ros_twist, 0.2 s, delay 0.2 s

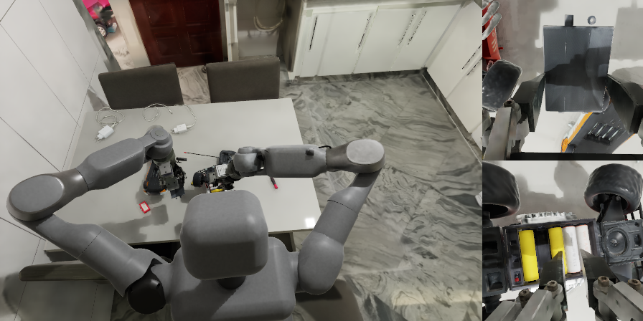R 412 45 131, 19 41 -89, 93 22 30, 17. L 410 214 162, 0 1 -100, -24 97 1, 55. Camera -143 -23 1163, 55 -3 -84, -8 -100 -1

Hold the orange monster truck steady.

right_twist: {linear: {x: 0.010, y: -0.001, z: -0.042}, angular: {x: -0.01, y: 0.01, z: 0.00}}
right_gripper: {position: 0.018}
left_twist: {linear: {x: 0.000, y: 0.000, z: 0.000}, angular: {x: 0.00, y: 0.00, z: 0.00}}
left_gripper: {position: 0.014}
